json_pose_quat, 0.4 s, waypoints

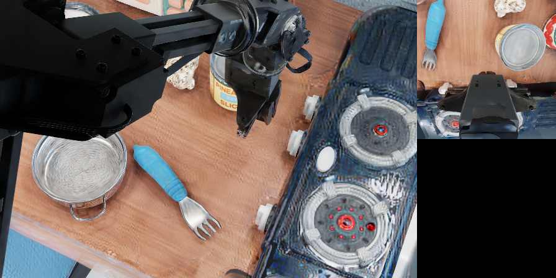R 360 -56 62, 3 1 -100, 100 4 3, 0. Camera 22 -177 666, 41 22 -88, 47 -88 0
{"arm": {"position": [0.360, -0.056, 0.062], "rotation": [0.009, 0.693, 0.721, 0.012], "gripper": 0.000}}

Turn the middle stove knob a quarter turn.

{"arm": {"position": [0.387, -0.064, 0.030], "rotation": [0.002, 0.680, 0.733, 0.005]}}
